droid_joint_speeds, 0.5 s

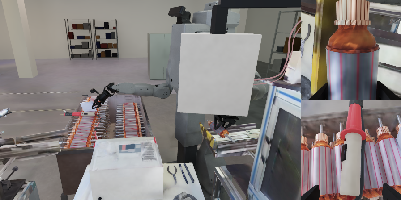R joints -10 -5 2 91 -29 -50 -33, 687 -284 164, 69 -22 -69, -32 -95 -2, 67. L joints -53 9 56 -135 -23 -29 94, 110 474 248, 23 -23 -95, -97 1 -24, 48. Camera 765 1237 747, -32 -88 -34, -94 34 0

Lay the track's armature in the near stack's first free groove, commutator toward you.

[0.00, 0.00, 0.00, 0.00, 0.00, 0.00, 0.00, 0.24, 0.02, 0.36, -0.25, -0.04, 0.00, 0.01, 0.01, 0.97]
